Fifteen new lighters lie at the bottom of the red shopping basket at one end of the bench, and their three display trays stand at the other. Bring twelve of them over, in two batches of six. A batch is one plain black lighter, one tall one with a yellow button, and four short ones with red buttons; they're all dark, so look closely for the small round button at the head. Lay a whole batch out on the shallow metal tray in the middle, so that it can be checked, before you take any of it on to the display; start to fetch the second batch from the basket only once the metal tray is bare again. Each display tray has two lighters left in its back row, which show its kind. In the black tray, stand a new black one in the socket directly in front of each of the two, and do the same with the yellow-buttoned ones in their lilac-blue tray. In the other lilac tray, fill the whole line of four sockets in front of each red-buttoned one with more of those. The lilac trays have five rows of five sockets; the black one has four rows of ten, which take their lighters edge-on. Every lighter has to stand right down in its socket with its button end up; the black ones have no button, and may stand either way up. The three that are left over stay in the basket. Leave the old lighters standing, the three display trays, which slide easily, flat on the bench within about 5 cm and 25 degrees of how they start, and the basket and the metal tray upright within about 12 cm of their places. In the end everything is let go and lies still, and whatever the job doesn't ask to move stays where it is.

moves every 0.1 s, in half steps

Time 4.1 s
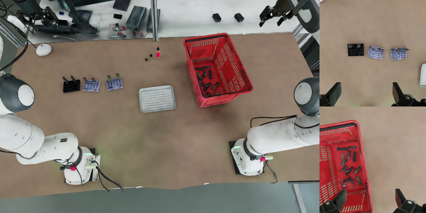C566 R637666436500600507600500505087e633621315 L359662429501600499599499514088e367624316

R463538493499520502472
R427576487498542503472
R392610481498558503474
R373624473498566503491
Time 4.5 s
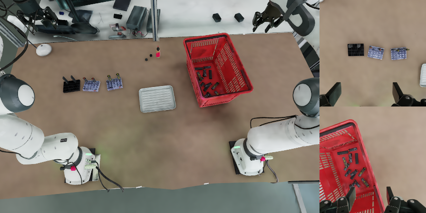C566 R628676437500600504599501486059e632621315 L359662429501600499599499514088e367624316

R371626465499568502500
R377618457501570503500
R385614457503570504500
R389610457503570504500
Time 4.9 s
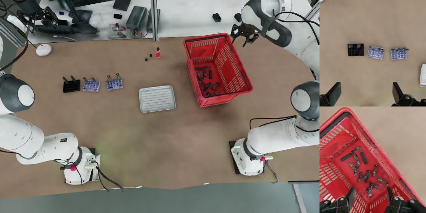C566 R608697434500600502588501453059e630621314 L359662429501600499599499514088e367624316

R394604460503572504500
R400596463501572503500
R409586470501572503500
R416578479501572503500
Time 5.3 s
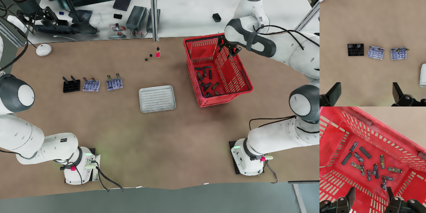C566 R593712428501600501565500424059e627621314 L359662429501600499599499514088e367624316

R429568488501570503500
R439560494501570503500
R453548499499570502500
R462536499499572502500
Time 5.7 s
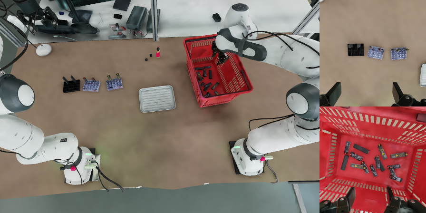C566 R585720426500600500539500408059e626622317 L359662429501600499599499514088e367624316

R476522503500550500500
R484510505502530501500
R490502506503514499500
R493498505504508500500
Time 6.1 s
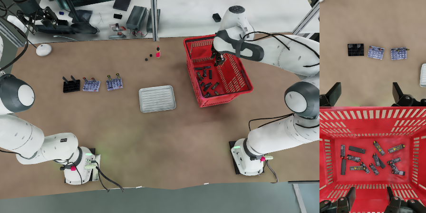C566 R582723426500600498520498402059e625622319 L359662429501600499599499514088e367624316

R493498505504504500500
R493498505
R494498503
hold
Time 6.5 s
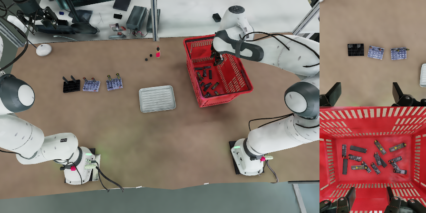C566 R582723426500600499518499402059e625622319 L359662429501600499599499514088e367624316

hold
hold
R504500500
R504500500
R504500500
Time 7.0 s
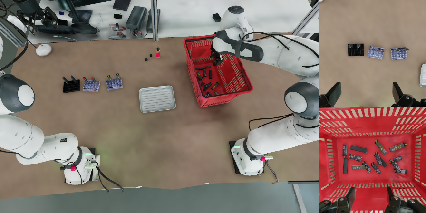C566 R581723427500600500518500402059e625622319 L359662429501600499599499514088e367624316

hold
hold
hold
R496550495499488502476
R490600490499476502476
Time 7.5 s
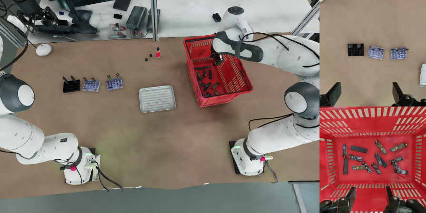C566 R581725426500600501519501402049e625622320 L359662429501600499599499514088e367624316

R483646486498462503478
R477672483497454505495
R476674486497452505500
R476668489497450505500
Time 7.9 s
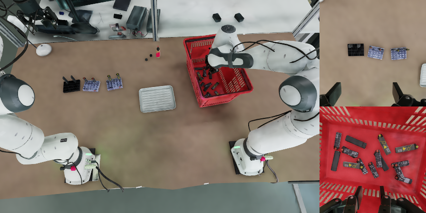C566 R578749424498600500538501407035e623625327 L359662429501600499599499514088e367624316

R477652492497450505500
R479640493499450506500
R481622497499452506500
R484608496500452504500
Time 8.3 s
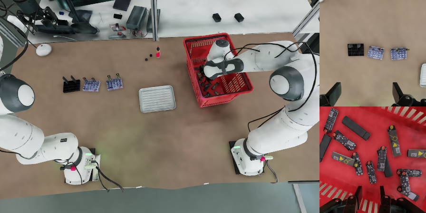C566 R576770422496600499558502418035e621630339 L359662429501600499599499514088e367624316

R487588499500462504500
R490576501500470504500
R494558503501482503500
R497546505499488502500
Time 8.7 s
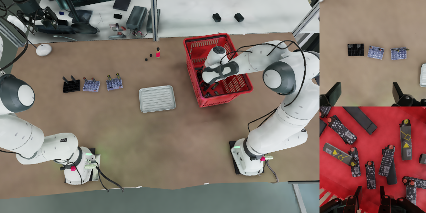C566 R574781421494600499567503426035e620634346 L359662429501600499599499514088e367624316

R499528506499492502500
R501514507499492502500
R501506510500494500500
R501504510500494500500
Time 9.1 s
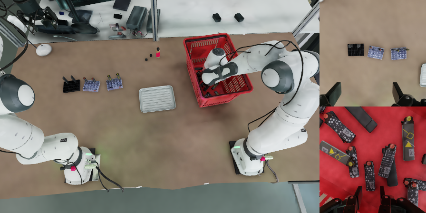C566 R574783420494600499568503427035e619636348 L359662429501600499599499514088e367624316

R501504510
R501504510
R501504510
R502504508
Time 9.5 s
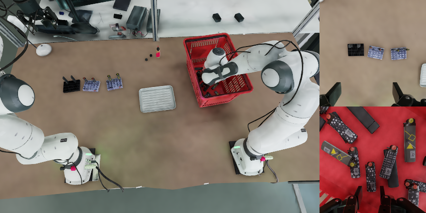C566 R574783421494600499569504428035e619636348 L359662429501600499599499514088e367624316

R502504505
hold
hold
hold
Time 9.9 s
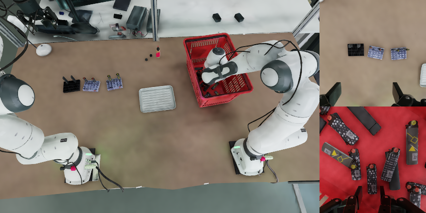C566 R574784422494600499570504428035e619636349 L359662429501600499599499514088e367624316

R499498497
R500498496
R500498496
R502498497
R502498497
R502498497
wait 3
R500502500
R500508500
R500512500
R500516500
R498520499
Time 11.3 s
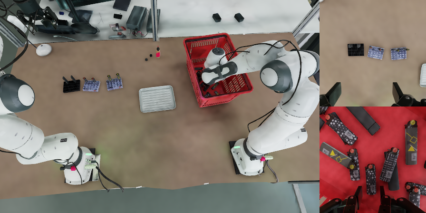C566 R575785422495600498570503428035e619637349 L359662429501600499599499514088e367624316

R498524499
R497524501
R495522504
R496520507
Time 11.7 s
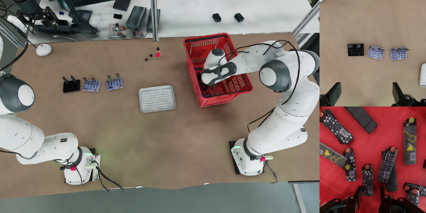C566 R575787420495600497570501428035e619637350 L359662429501600499599499514088e367624316

R494518510
R494518510
R493518512
R493518512
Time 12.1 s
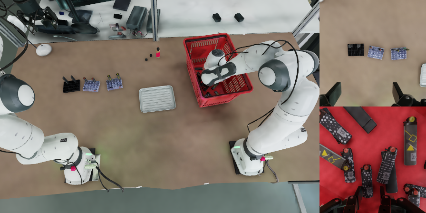C566 R575788420495600497570501428035e619638351 L359662429501600499599499514088e367624316

R493518512
R493516512
R494514510
R494512510
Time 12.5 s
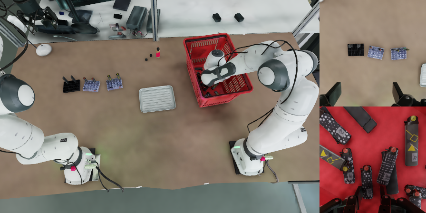C566 R575789420495600497570501428035e618639352 L359662429501600499599499514088e367624316

R494510510
R494510510
R494510510
R495510509
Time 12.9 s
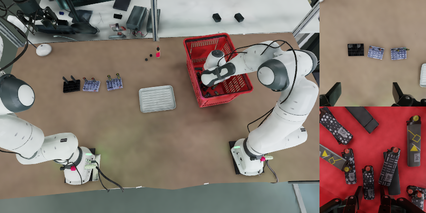C566 R575790421494600498569502428035e618639352 L359662429501600499599499514088e367624316

R497508505
R498504503502498501464
R501498503500498500464
R502496501500498500466
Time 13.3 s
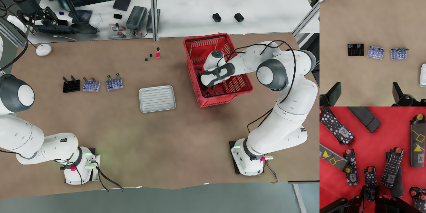C566 R574790422494600499569503428019e618640353 L359662429501600499599499514088e367624316

R500500500500500500480
R500500500500500500480
R500500500500500500480
hold
R502460501
R502422501
R504394497
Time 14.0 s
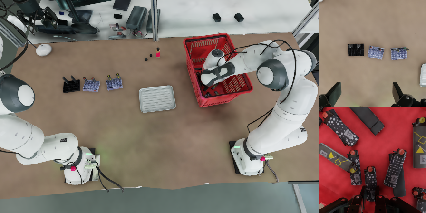C566 R574788424494600500569504428019e618639352 L359662429501600499599499514088e367624316

R506374490
R506376481
R507388474
R508414473
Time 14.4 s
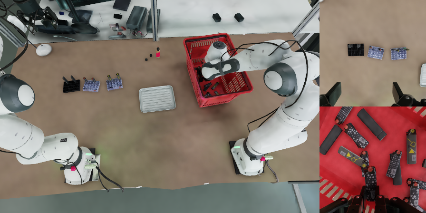C566 R573773426495600501570504428019e620633344 L359662429501600499599499514088e367624316

R509434471495498502490
R509458468495498502490
R508472470494500503490
R506478469494500503490
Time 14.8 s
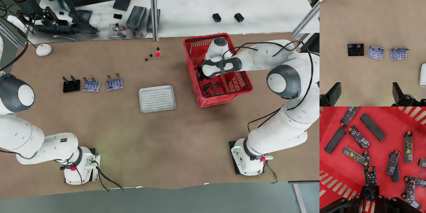C566 R573768426495600501570504429019e620631341 L359662429501600499599499514088e367624316

R508480470494500503490
R508480470494500503490
R508480470494500503490
R507480474
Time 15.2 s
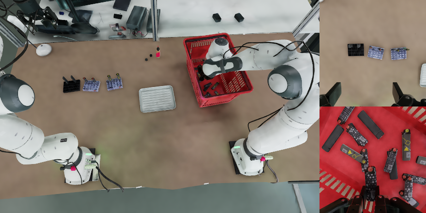C566 R574768424494600499570504429019e621630340 L359662429501600499599499514088e367624316

R508484482
R504490489
R501496494
hold
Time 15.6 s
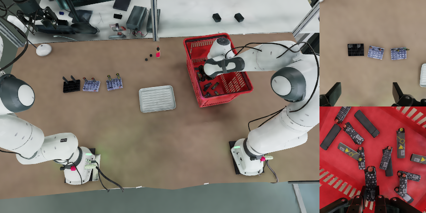C566 R575765421494600499570503429019e622629337 L359662429501600499599499514088e367624316

R498504503
R497504505
R497504505
R497504505
R497504505
R497504505
R497504505
R497504505
R497452505
R494400506500496500490
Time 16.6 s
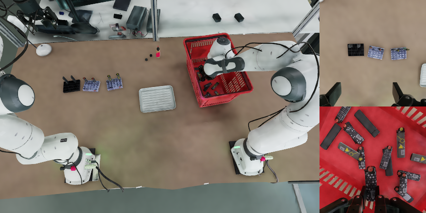C566 R574764422493600498570503429019e622628335 L359662429501600499599499514088e367624316

R494368503503472499490
R494350499505446498490
R495352493508428498490
R495364488506422497490
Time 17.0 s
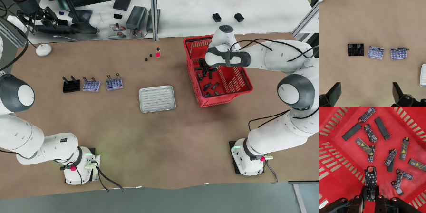C566 R572747423494600498584504446019e623625328 L359662429501600499599499514088e367624316

R492374489506420497490
R490380490505420498490
R475386491504418497490
R463390489504418497490
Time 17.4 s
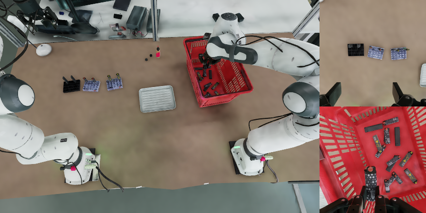C566 R570729422495600499599505487019e623623320 L359662429501600499599499514088e367624316

R439404487505418496490
R422418484506418497490
R407442483505418496490
R401460484505418496490
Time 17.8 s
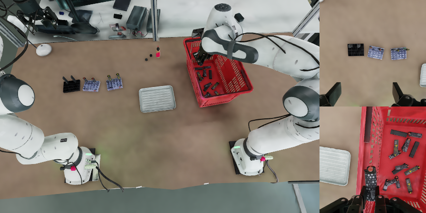C566 R557715418494600499593506536019e622622319 L359662429501600499599499514088e367624316

R398484489506418494490
R396506497504416493490
R400530504505416491490
R401546509505416491490
